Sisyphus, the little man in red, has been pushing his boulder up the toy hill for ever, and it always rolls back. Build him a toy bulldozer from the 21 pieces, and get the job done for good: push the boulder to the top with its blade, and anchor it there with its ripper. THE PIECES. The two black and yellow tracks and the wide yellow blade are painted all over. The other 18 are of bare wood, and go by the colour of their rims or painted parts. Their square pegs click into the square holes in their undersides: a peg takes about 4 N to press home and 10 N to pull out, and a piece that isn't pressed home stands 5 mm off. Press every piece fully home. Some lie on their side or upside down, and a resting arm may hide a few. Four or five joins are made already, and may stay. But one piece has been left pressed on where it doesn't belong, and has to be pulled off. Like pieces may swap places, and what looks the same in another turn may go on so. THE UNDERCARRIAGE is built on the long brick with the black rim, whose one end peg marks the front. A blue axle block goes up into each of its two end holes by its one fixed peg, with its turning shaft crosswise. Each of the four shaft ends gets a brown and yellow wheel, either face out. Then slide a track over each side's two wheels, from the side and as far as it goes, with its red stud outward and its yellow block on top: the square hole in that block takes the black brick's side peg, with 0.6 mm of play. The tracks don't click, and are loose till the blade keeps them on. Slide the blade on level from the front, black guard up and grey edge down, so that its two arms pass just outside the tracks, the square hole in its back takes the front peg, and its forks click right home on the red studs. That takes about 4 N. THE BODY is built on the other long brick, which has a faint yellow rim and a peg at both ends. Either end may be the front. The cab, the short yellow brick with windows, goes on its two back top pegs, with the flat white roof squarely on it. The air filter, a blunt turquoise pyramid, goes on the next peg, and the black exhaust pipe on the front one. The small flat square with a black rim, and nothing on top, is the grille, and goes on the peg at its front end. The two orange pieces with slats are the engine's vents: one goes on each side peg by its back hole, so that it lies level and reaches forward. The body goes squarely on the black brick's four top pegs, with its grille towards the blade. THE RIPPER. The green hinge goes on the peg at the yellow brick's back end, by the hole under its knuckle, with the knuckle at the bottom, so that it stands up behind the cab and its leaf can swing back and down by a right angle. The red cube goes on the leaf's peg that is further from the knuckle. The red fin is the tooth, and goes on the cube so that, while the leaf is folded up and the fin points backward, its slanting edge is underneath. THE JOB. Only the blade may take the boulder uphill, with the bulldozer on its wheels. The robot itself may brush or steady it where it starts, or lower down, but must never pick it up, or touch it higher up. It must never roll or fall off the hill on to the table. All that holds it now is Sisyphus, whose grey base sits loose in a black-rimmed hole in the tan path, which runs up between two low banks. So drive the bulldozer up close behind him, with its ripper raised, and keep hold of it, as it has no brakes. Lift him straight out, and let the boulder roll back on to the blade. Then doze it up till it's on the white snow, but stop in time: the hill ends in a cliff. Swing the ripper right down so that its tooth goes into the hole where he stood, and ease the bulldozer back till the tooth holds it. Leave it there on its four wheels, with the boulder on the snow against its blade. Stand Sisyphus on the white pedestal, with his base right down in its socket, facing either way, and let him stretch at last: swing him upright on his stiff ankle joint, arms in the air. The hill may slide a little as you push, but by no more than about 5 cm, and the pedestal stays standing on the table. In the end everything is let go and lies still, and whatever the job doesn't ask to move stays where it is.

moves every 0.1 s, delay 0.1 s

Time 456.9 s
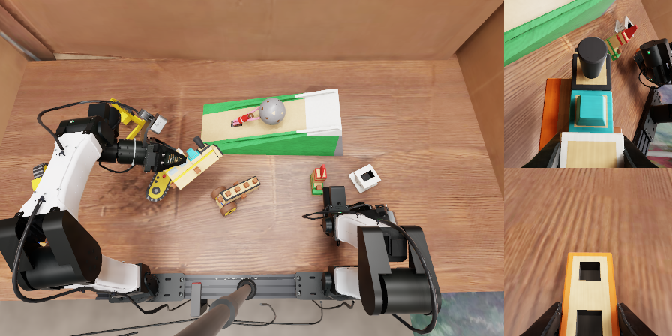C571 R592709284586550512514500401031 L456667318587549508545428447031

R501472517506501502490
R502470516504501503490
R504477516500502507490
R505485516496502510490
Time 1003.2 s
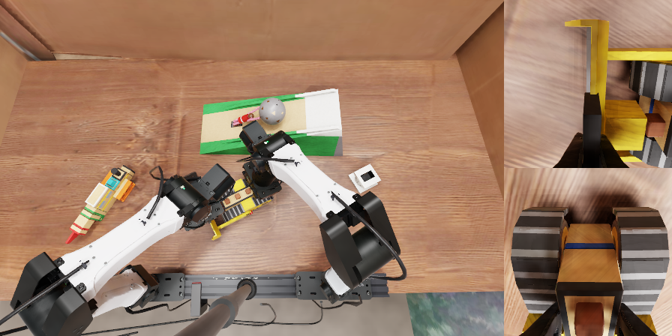C571 R498697304477597488545500411031 L466695288498600510589497546008

hold
hold
hold
hold
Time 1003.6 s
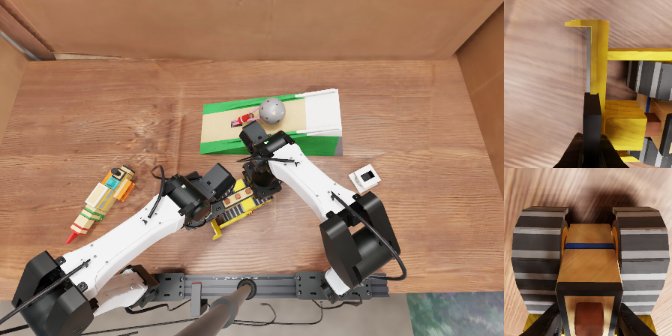C571 R498697304477597488545500411031 L467694288498600510589497546008

hold
hold
L500500501
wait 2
L500500501
L503499503501500499494
L506499505502500498493
L505500505502500498493
L504501504
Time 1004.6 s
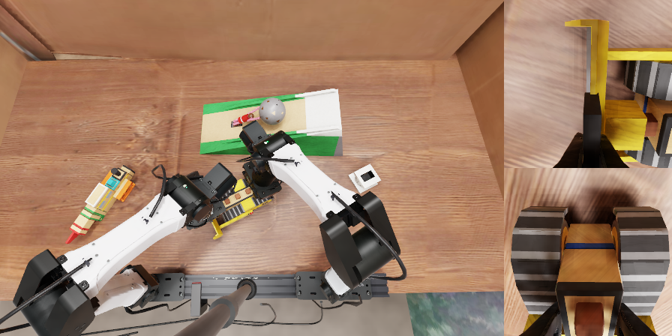C571 R498697304477597488545500411031 L467695288499600510589497546008

L503500505
L502499506
L502496505
L503493505
L504494503
L505495501
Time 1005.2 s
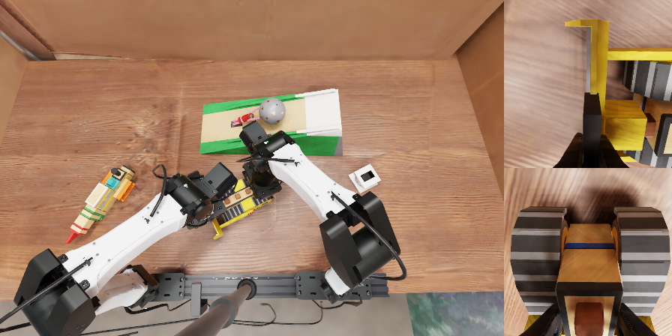C571 R498697304477597488545500411031 L467695288498600510589497546008

L505499501502500498493
L505502502502500498493
L503503504
L502503506
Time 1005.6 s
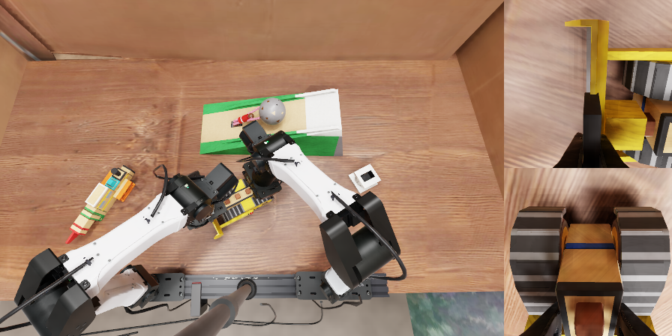C571 R498697304477597488545500411031 L468694288498599510589497546008

L502500506
L502497505
L503496504
L504496503502501497493
L505497503502501497493
L504499503
L504499504
L503500504
L503499504
L503499504
L504499504
L504499504
L503499504
L503499504
L504499504
L504499504
L503499504
L503499504
L503499504
L504499504
L504499504
L504499503
L504499503
R497499498499499501490 L507498506502501496493
R495498497499499502490 L510497508503501495493
R492497496498499504490 L514495510504501494493
R490497494498498505490 L517494512505501493493
R487496493497498506490 L519493514506501491493
R485495491496498507490 L522492516506502490493
R482494490496497509490 L525491517507502489493
R478493488495497510490 L527489519508502488493
R476492486494497512490 L530488521509502487493
R473492485494497513490 L533487523510502486493
R471491483493496514490 L536486525511501485493
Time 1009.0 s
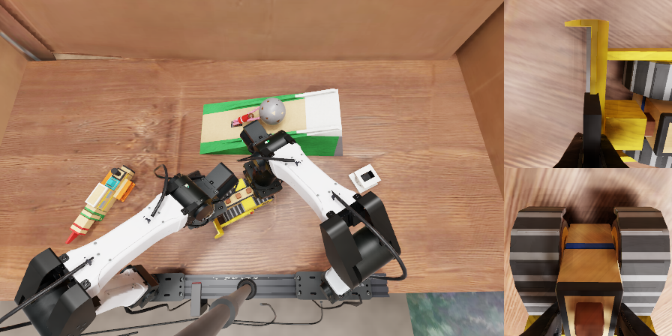C571 R499697305477597488545500410031 L468695289499599510589496546008

R468490481492496515490 L539485526511500484493
R467491480491496516490 L536485524511501483493
R465491478491495516490 L534485522510503483493
R465491477491495516490 L534485522510504484493
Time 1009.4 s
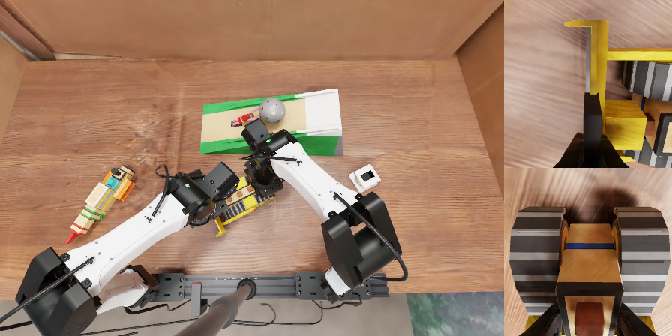C571 R500696306478597490544501410031 L469695290500599512589494546008

R465491477490495516490 L534484522509505485493
R464492473489495516490 L531484516506503488493
R465492472488495516490 L530484513504501489493
R465492472488495516490 L529484513505501488493
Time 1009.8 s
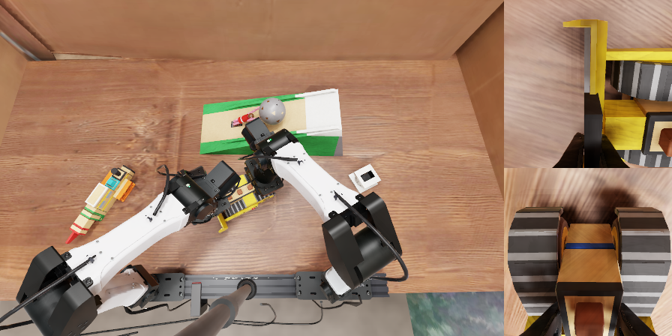C571 R500696307478597492544503410031 L471695292502599516589491544008

R465492472488495516490 L529485513506501486493
R475496478490497511490 L523487509504501489493
R484498482492498507490 L518489505502501491493
R489500485494499504490 L515490503501500493493
R490501486494499503490 L515491503501500493493
R492501487494499503490 L511492501500500495493
R493502488495499502490 L507494498499500497493
R494502489495499501490 L505495496498500498493
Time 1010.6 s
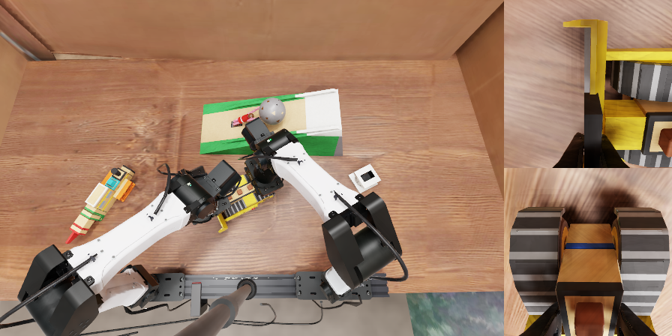C571 R499696307477597492544503410031 L471695292501599515589492544008

R496502490496499500490 L504496496498500499493
R497502491497499500490 L504497496
R497502492 L502498495498500499493
R498502491 L499499494497500500493
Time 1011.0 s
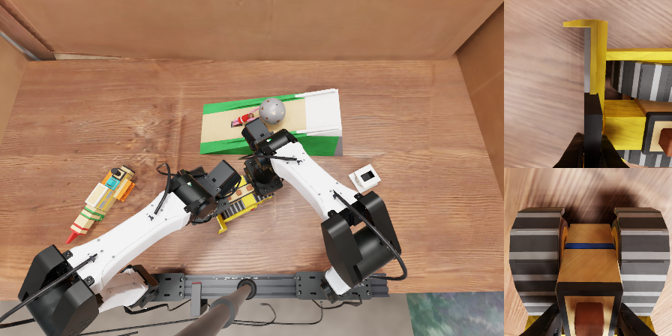C571 R499696307476597491544502410031 L470694292500599514589493545008

R498502491497499499490 L497500492496500501493
R498502491 L497500492496500501493
R499502492 L499500494
R499501493 L499500495
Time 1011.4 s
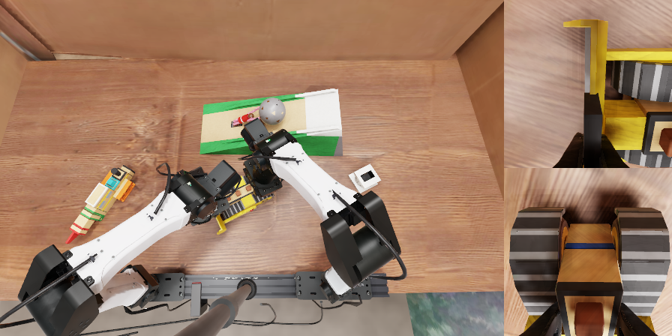C571 R498696306476597490545502411031 L470694291499599513589495545008

R499501493 L500500495
R499501494 L500500495
R500501494 L500500495
R499501494 L500500495
R499501494 L500500495
R500501494 L500500496
R500501495 L501500497
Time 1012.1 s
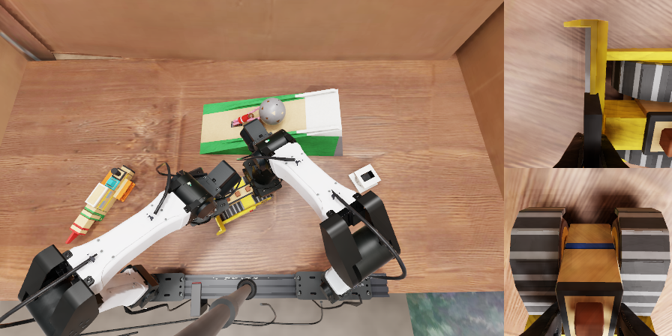C571 R498697306476597490545502411031 L469694291499599513589495545008

R500501495 L501500497
R501501495 L501500497
R501501495 L501500497
R501501495 L501500497
R501501495 L501500497
R501501495 L501500497
R500501496 L501500498
R500501496 L501500498
R500501496 L501500498
R501501497 L501500498
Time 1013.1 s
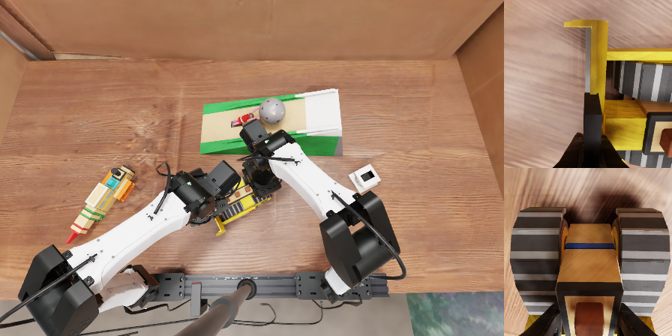C571 R498697306476597490546502411031 L469694290499599512589496545008

R501501497 L501501499
R501501497 L501500499
R501501497 L501500499
R501501497
R501501497
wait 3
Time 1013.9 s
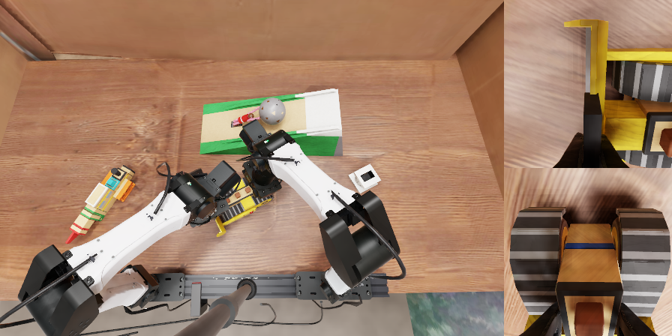C571 R498697305477597489546501411031 L469694290499599511589496545008

hold
L500500500501500500514
L500500500501500500514
L499500500501500501510
L497500501
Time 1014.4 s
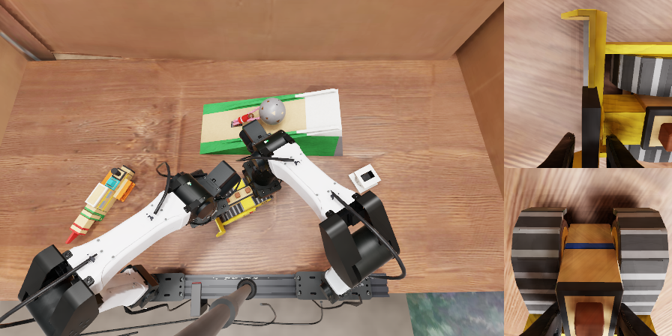C571 R498697305477597489545500411031 L470694289501600509589495545020

L497500502
L497500502
L497500502
L497500502
L496500502
L496500503
L496500503
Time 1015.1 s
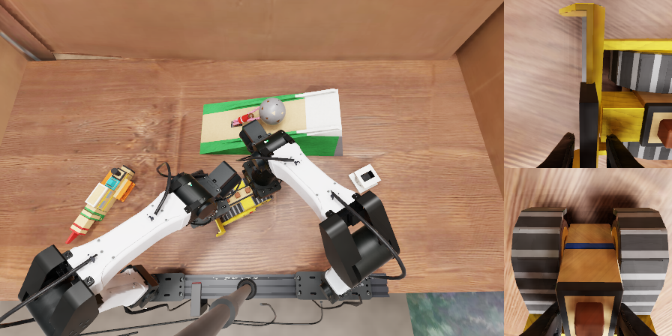C571 R498697305477597489545500411031 L470694289501600509589495545020

L496500503
L496500503
L496500503
L496500502
L497500501
hold
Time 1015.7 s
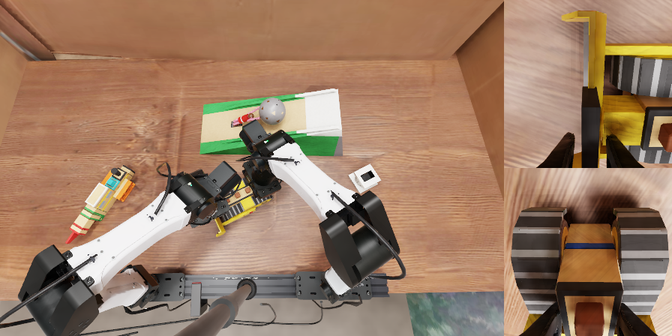C571 R498697305477597489545500411031 L470694289500599510589496545020

hold
hold
L501494501501500499500
R500500500 L503488503502500497500
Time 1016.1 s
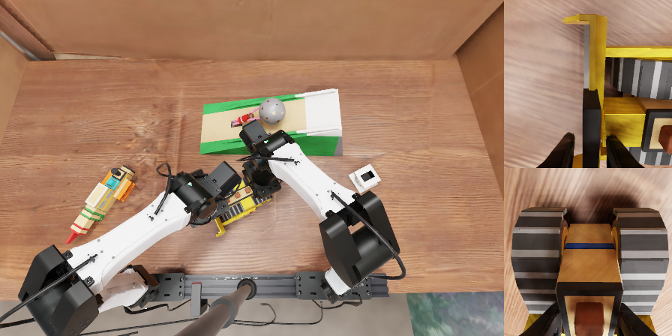C571 R498697305477597489545500411031 L470694290499599511589496545020

L504483503503500497500
L504479502503500497500
L502479500
L502479500
